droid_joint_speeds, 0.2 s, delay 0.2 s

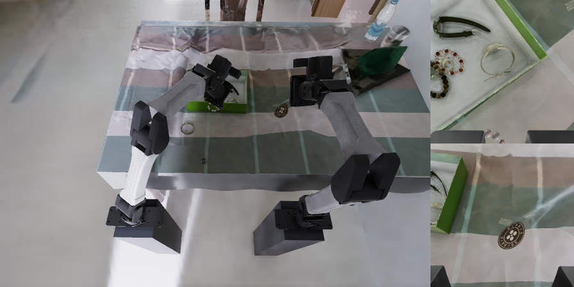R joints 4 85 79 -42 -1 -1, 375 -274 210, 67 7 -74, 10 -99 0, 30. L joints -35 129 122 -53 2 2, 422 5 119, 38 -31 -87, -61 -79 1, 6. Camera -181 8 886, 49 1 -87, 2 -100 0

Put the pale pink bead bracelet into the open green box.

[0.00, 0.00, 0.00, 0.00, 0.00, 0.00, 0.58, 0.29, 0.73, 1.10, -0.11, -0.23, -0.49, 1.00]
